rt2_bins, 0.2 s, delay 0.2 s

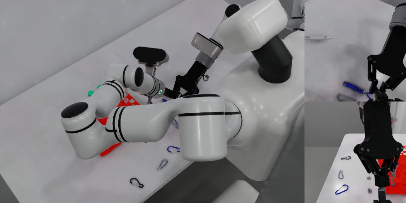R 291 -45 94, 0 81 -59, 100 0 0, 14. L 291 -20 129, 4 -58 -81, -91 -35 21, 2. Camera -217 565 1118, 43 -42 -80, -70 -72 0

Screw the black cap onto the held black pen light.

0 128 128 128 128 128 128 255 128 128 128 141 82 60 255
